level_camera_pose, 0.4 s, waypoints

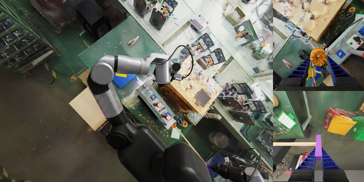R 717 818 -521, -22 96 -18, 64 0 -77, 18. L 288 710 153, 39 92 2, -9 6 -99, 57. Camera 1058, 15 98 10, 99 -16 0
R679705120478596482564500423018 L572677288539592502491506401057

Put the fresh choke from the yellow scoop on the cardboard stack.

R679705120478596482564500423000 L610676273537590477445501416040
